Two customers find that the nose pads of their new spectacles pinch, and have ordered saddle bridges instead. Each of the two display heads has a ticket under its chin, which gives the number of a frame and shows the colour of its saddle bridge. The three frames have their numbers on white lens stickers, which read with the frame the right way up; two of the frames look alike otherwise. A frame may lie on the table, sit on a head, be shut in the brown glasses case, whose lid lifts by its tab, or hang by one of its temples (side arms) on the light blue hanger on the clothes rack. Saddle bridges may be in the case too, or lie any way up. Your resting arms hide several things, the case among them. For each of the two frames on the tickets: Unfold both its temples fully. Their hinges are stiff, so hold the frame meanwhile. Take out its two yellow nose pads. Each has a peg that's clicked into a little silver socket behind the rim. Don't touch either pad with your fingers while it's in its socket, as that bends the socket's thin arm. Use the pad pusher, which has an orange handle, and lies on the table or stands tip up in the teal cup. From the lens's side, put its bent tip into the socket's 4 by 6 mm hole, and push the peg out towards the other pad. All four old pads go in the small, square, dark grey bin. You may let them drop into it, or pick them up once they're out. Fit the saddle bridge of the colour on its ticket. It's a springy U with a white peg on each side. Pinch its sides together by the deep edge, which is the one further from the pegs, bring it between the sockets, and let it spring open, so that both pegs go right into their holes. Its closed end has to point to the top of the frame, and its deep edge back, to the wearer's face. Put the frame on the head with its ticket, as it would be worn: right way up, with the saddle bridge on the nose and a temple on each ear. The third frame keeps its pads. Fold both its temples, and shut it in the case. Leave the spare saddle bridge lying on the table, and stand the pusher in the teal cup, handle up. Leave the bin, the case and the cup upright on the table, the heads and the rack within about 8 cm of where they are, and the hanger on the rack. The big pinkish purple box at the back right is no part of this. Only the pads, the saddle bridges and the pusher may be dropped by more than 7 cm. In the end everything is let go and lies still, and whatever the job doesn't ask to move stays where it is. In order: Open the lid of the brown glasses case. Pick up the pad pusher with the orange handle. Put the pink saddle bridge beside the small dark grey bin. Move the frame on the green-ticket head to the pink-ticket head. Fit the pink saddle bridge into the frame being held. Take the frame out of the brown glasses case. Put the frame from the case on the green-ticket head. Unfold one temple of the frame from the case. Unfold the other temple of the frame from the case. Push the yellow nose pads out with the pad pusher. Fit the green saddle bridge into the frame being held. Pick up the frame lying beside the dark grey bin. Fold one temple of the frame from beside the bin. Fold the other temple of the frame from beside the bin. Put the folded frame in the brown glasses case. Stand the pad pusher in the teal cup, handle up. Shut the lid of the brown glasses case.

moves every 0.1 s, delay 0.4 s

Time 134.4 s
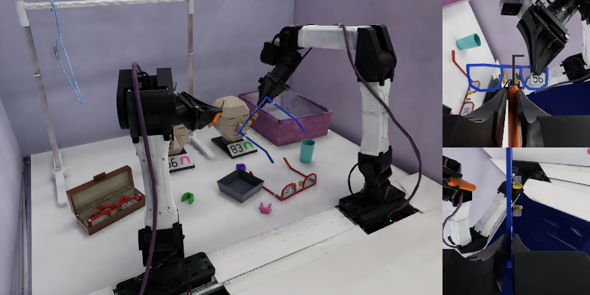C529 R524590468443566451582549471004 L496592470577499564520406474013

R497517492468512481496 L500511490517512522490
R497516492468512481496 L500509488518512522490
R497515493468513480496 L501507486518513522490
R497515493467513480496 L502504485519513522490
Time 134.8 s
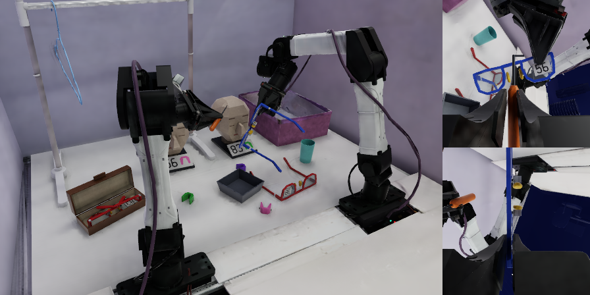C529 R522596468448565444584528454004 L496596469582506556536417457013

R497514493467513480496 L503503484519514522490
R497514494467513480496 L504504483518514522490
R497515494467513479496 L506505482517514522490
R497514494466514479496 L506506482517514522490
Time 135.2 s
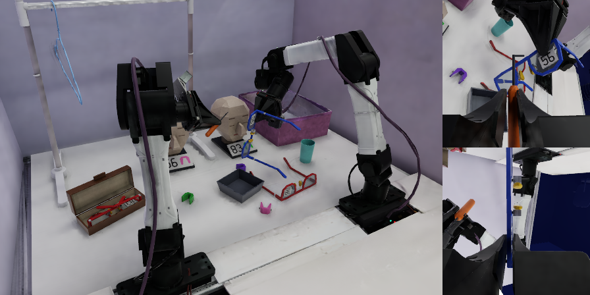C529 R521602468451560436581504442004 L495599469585516551548434441013

R497514494466514479496 L505506483517513522490
R497513495466514479496 L504505484518513522490
R497513496466514478496 L503504485518513522490
R496513496466515478496 L503503485518513522490
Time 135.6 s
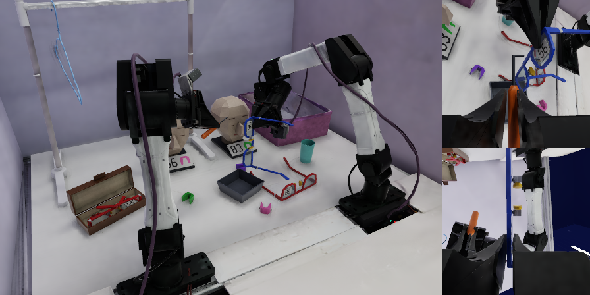C529 R520607467453553430574480435004 L496600467586525544551456426013

R497513496466515478496 L503502486519513522490
R496513496466515478496 L502501486519513522490
R495514498466515478496 L502501487519513522490
R494515498466515478496 L502500488519513522490
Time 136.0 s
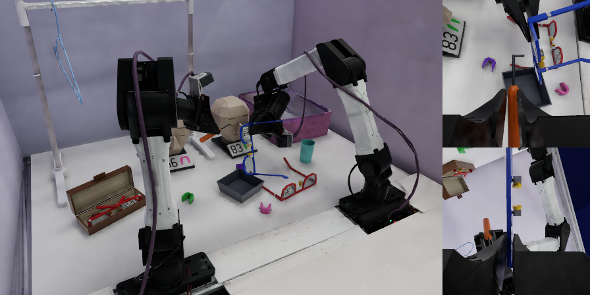C529 R518613467453545424561455435004 L496604465584536540549479415013

R494515499467515478496 L502500488518512522490
R494515499467515478496 L501501488518512522490
R494515499467514479496 L501503487517512522490
R495511499473511483496 L503510490514510519490
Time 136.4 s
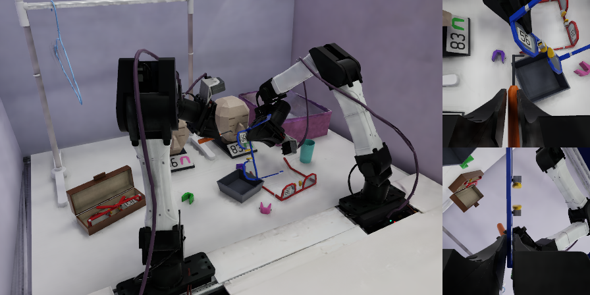C529 R517617466451536421545432442004 L497606463580547538541504409013

R497507499480508488496 L506517491509508515490
R498502498485506491496 L507521493505506512490
R499499498488505494496 L506515496504504508490
R500499498489504494496 L505511499503503505490
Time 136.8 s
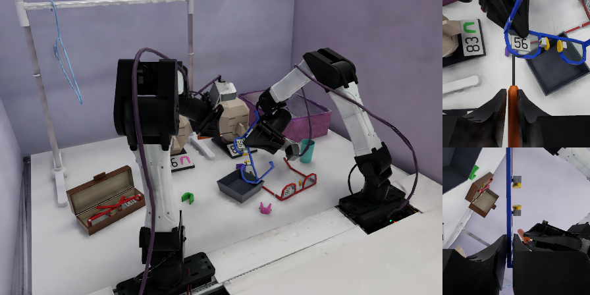C529 R516622466447527420527416454004 L498605463573555540527530408013

R500498498490503495496 L506510499502502502490
R500498498491503495496 L507511499
R501499498492502496496 L508513498
R502501498494501496496 L509514498
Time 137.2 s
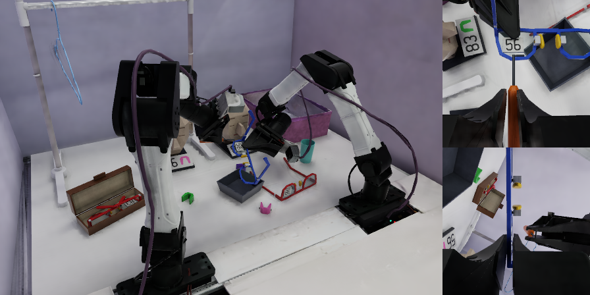C529 R515623466445525420523413457004 L500609462570560539520536409013

R502501498496500497496 L508514497497501500490
R501501499 L506513496496501500490
L505512494495501500490
L504510494495500500490
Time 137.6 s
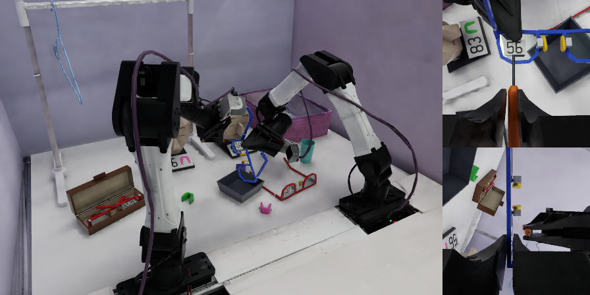C529 R515622466444521420519409463004 L501609464569559541519540410013

L504509493496500500490
L504508493496500499490
L503508493496500499490
L502506495497500499490
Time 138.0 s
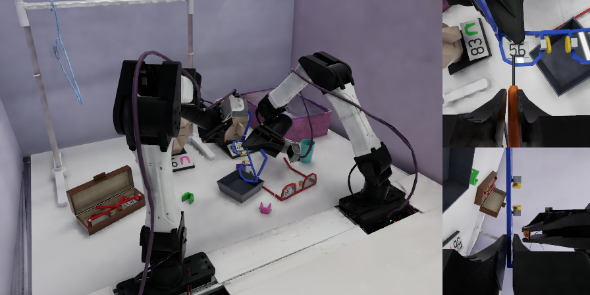C529 R515622466444520419517408465004 L501611464569560541518540410013

L501503497
L501502498
L501501498
hold
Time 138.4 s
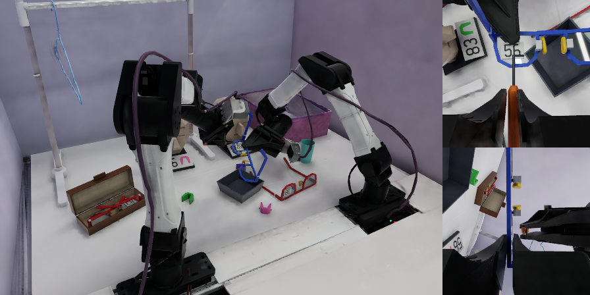C529 R515622466444520419517408465004 L502612463569561540519538409013

hold
hold
hold
hold
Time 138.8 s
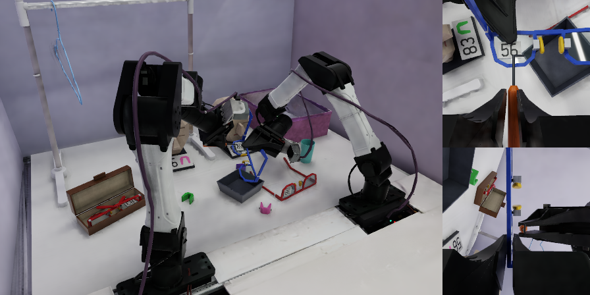C529 R515622466444520419518408465004 L502613463569561539519537409013

hold
L503501500
L504503500
L506504500
L506504502
L506504503
L505504504
L504504504
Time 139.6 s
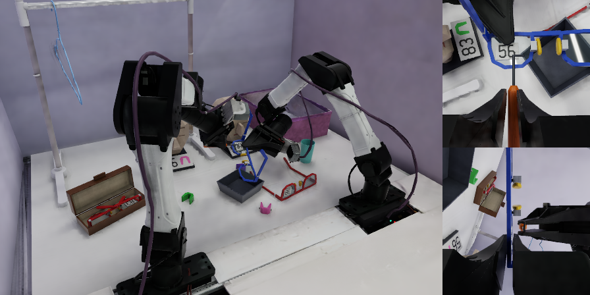C529 R515622466444520420518408464004 L503614462569561538518537409013

L504504504
L502502505
L500501505
L499501503
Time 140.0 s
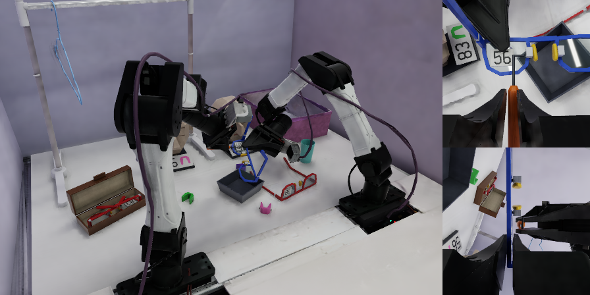C529 R515622466444521419518409464004 L505615462570561537518536408013

L498501502
L498502500
L499501499
L499500498
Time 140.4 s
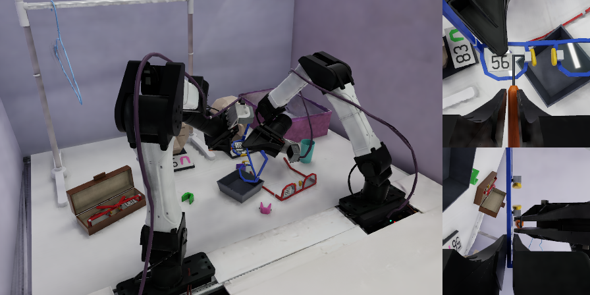C529 R515622466445521419518409464004 L506616462571560537518536408013

L499500497
L498499497
L498498497
R500498501 L498498497
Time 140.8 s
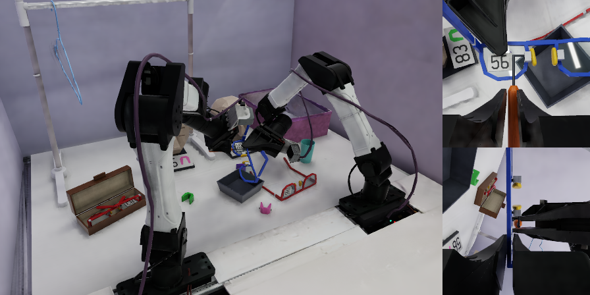C529 R515623466445521419518409464004 L506617462571560538518536409013

R500498501 L497498497
R500498501 L497498497
L498498498
R500498501 L498498498
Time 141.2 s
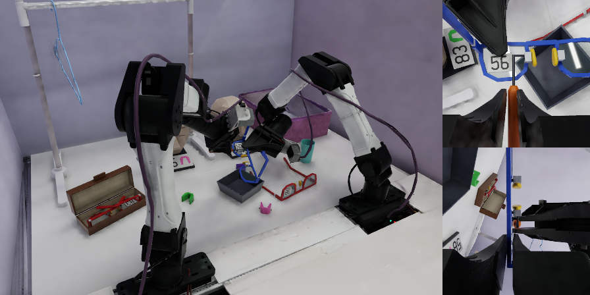C529 R515623466445521419518409464004 L507617462571560538518537409013

hold
hold
hold
hold
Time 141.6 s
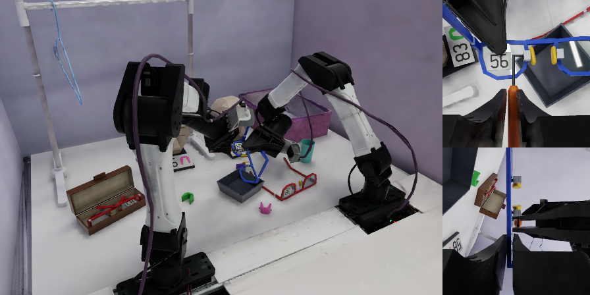C529 R515623466445521419518409464004 L506617461570560539518537409013

L501501498
L501502497
L502503495
L502504494
L503504493
L504505492
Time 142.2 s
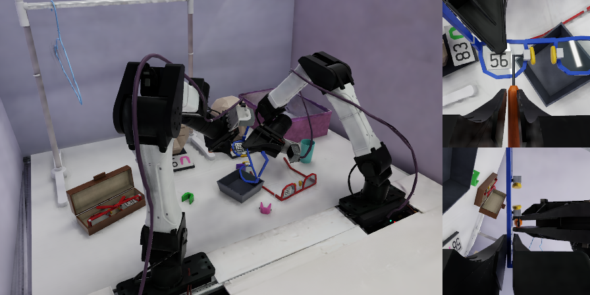C529 R515623466445521419518409464004 L506617461569561539519538409013

L504506490
L504507489497501499490
L504507490496502499490
L504507490496502499490
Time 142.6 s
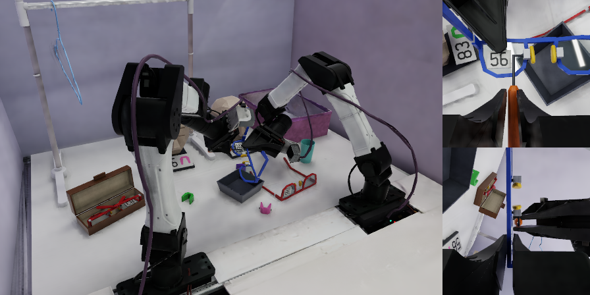C529 R515623466445521419518409464004 L506617461569560541519540410013

L504506494496502499490
L503505496496502499490
L502503499496502499490
L502502501496502499490
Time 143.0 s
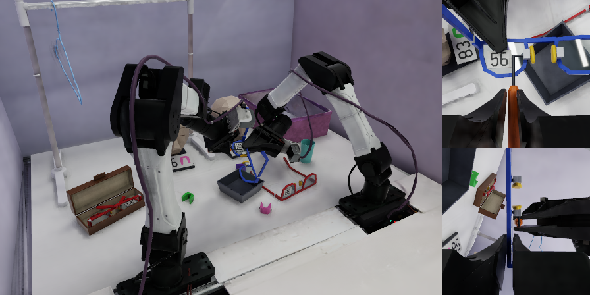C529 R515623465445521419518408464004 L506617461568560542519540411013

L501501504496502499490
L501500506496502499490
L501499509497502499490
L500498511498502498490
L501498510
L502498509500502498490
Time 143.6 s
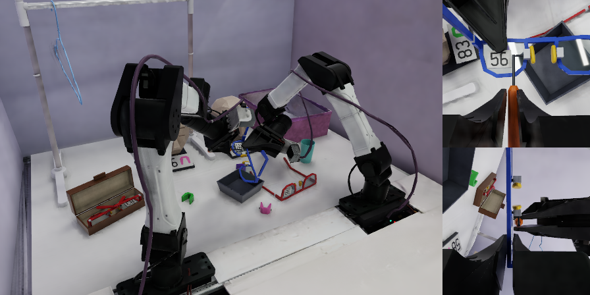C529 R515622465445520419518408465004 L506616461568561541519539410013

L501498508501502498490
L501498508501502498490
L501498508501502498490
L501498508501502498490
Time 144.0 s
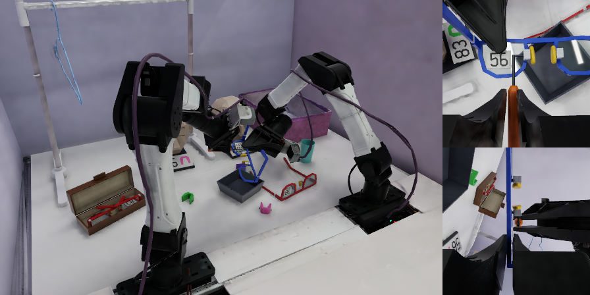C529 R515622466445520419518408465004 L506616461568562539519536409013

L501498508502502498490
L501498506
L500497505
L500496505
L500496505
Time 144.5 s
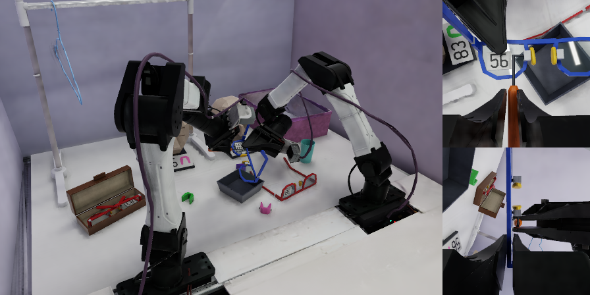C529 R515622466445520419518408464004 L506617462569562537518535408013

L500497504
L500498504
L500499503
hold
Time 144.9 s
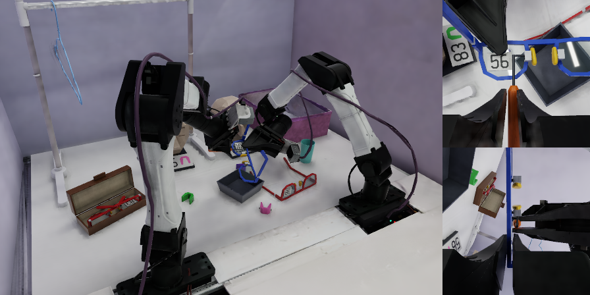C529 R515622466445520419518409464004 L506617462570561537518535408013

hold
hold
hold
L498501499
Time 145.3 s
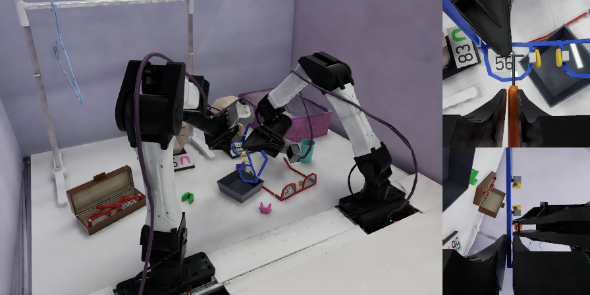C529 R515622466445520419518409464004 L506616463570560538518537409013

L497501498
L497501498
L497501498
L498502496
L499502495
L499503494
L500503493
L500504492
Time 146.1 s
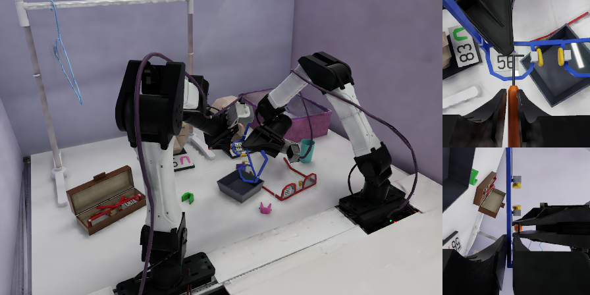C529 R515622466445521419518408464004 L506616464570560539518538409013

L500504490
L500505490
L500505490
L500503491
L500502491
L500502491
L500502492
L499500495
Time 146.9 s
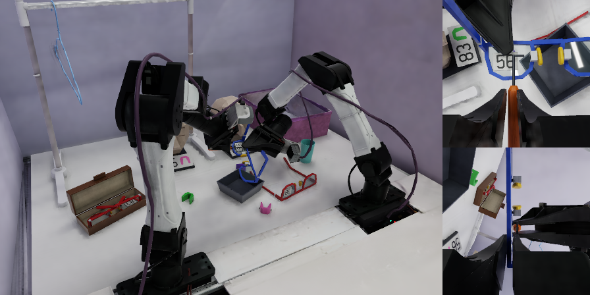C529 R515622466445521419518409464004 L506616463570560539518538409013

L499500498
hold
hold
hold
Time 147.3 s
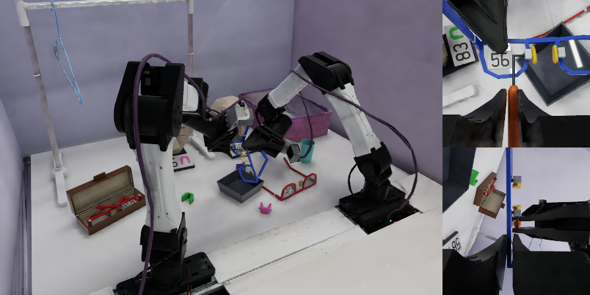C529 R515622466445521419518409464004 L505617461570560539518537409013

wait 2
L501502498
L502502496
L503502495
L503502494
L503503493
L503504492
